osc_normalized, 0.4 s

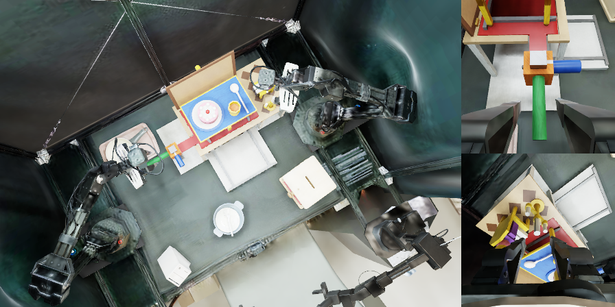R 127 -298 308, 20 28 -94, -79 61 1, 36. L 149 171 245, 1 -70 -71, -100 -1 -1, 35. Camera -109 9 1459, 12 -7 -99, -48 -88 0

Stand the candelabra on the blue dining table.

[0.010, -0.001, -0.145, 0.000, 0.000, 0.000, -0.15, 0.000, 0.000, 0.000, 0.000, 0.000, 0.000, -0.17]
